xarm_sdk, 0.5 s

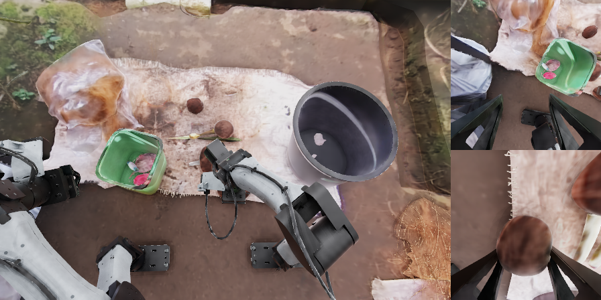R 195 -74 23, -2 -2 -100, 100 -5 -2, 62. L 173 331 266, 44 9 -89, 21 -98 1, 73. Camera 22 -28 850, 35 -3 -94, -2 -100 2
right.set_servo_cartesian([195.4, -73.5, 22.9, -179.0, 1.2, 87.2])
right.set_gripper_position(534)
left.set_servo_cartesian([172.7, 331.3, 266.2, 179.6, -26.7, 12.5])
left.set_gripper_position(635)

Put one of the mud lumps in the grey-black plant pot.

right.set_servo_cartesian([173.7, -91.2, 99.3, -173.2, 2.2, 73.4])
right.set_gripper_position(188)
left.set_servo_cartesian([172.7, 331.2, 266.1, 179.6, -26.8, 12.4])
left.set_gripper_position(628)
